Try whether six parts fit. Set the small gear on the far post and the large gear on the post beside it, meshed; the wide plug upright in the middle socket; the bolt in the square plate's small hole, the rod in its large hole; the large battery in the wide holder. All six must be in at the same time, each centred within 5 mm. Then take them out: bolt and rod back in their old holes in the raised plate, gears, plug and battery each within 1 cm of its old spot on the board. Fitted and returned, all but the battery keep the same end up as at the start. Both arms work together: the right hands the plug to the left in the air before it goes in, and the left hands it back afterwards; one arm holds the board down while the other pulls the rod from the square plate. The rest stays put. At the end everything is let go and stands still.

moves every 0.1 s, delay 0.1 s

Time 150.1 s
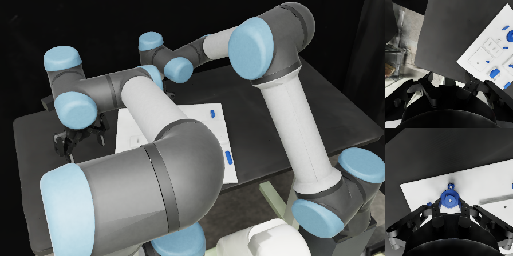C543 R468735520500600500599500487046 L429694434500600500572500569085

R501503500
R501503500
R501504500
R500504500
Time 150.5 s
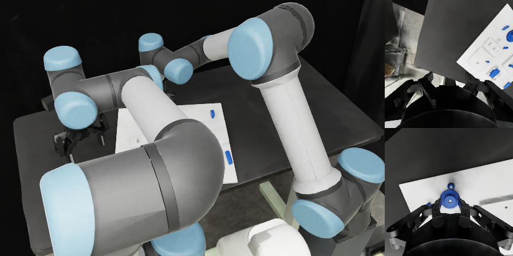C543 R468736520500600500599500487046 L429694434500600500572500569085

R500504500
R500503500
hold
hold
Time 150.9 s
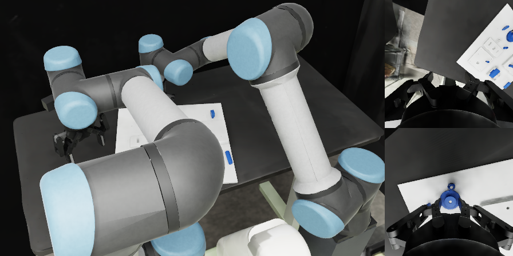C543 R468737520500600500599500487046 L429694434500600500572500569085

hold
hold
R501500500500500500460
R501500500500500500460
R501500500500500500460
